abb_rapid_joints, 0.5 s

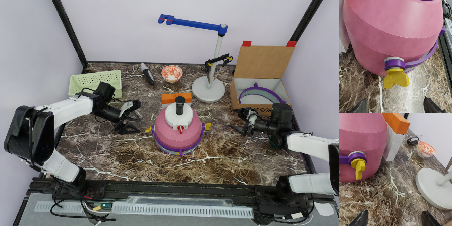R joints 13 75 22 23 -48 -44, 287 -224 123, 46 82 -33, 87 -35 33, 64. L joints -16 88 52 -37 54 52, 241 184 119, -7 -82 -56, -96 -10 27, 65. Camera -198 36 863, 56 2 -83, 4 -100 0
T_ROB_R: MoveAbsJ [12.8,74.7,22.1,23.1,-47.6,-44.2], vmax, fine, tool0;
T_ROB_R: g_MoveTo 63.6;
T_ROB_L: MoveAbsJ [-16.1,88.2,51.5,-37.4,53.7,51.6], vmax, fine, tool0;
T_ROB_L: g_MoveTo 64.9;

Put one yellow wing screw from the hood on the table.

T_ROB_R: MoveAbsJ [15.8,79.4,15.3,39.8,-54.8,-68.6], vmax, fine, tool0;
T_ROB_R: g_MoveTo 64.0;
T_ROB_L: g_MoveTo 66.1;
